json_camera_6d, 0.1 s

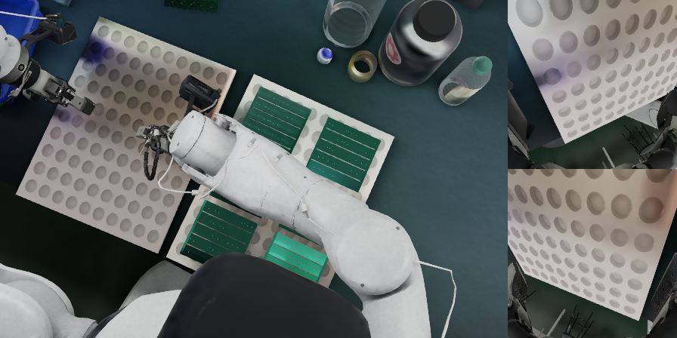R -165 -41 1200, -38 -4 92, 82 45 36, 119. L -353 -130 1209, 40 31 86, 81 32 -49, 120. Camera 1255, 0 -15 -99
{"right": {"position": [-0.165, -0.041, 1.200], "rotation": [0.431, -0.892, 0.137, 0.817, 0.450, 0.361], "gripper": 0.119}, "left": {"position": [-0.353, -0.130, 1.209], "rotation": [0.428, -0.895, 0.129, 0.812, 0.318, -0.490], "gripper": 0.120}}

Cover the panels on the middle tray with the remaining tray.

{"right": {"position": [-0.165, -0.043, 1.203], "rotation": [0.423, -0.895, 0.139, 0.816, 0.443, 0.371], "gripper": 0.120}, "left": {"position": [-0.353, -0.128, 1.213], "rotation": [0.420, -0.898, 0.130, 0.815, 0.311, -0.489], "gripper": 0.120}}
